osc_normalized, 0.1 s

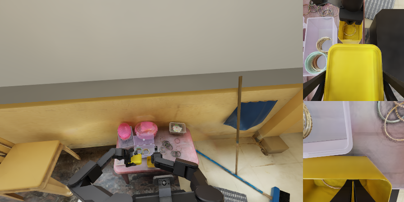R 394 -1 35, 14 -1 -99, -1 -100 1, 2. L 373 186 168, 1 -58 -81, -100 -2 1, 89. Camera -49 53 1280, 70 -4 -71, -7 -100 -2

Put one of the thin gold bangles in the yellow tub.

[0.000, 0.000, 0.000, 0.000, 0.000, 0.000, 0.61, 0.000, 0.000, 0.000, 0.000, 0.000, 0.000, 0.05]
